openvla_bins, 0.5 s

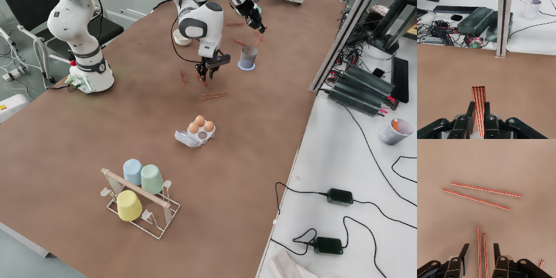R -6 -311 1212, -7 58 81, -86 38 -34, 36. L 267 -546 1196, 68 57 47, -27 79 -56, 15. Camera 871, 6 -57 -82

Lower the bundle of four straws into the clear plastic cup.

127 127 127 128 128 128 106 128 129 130 128 128 128 43
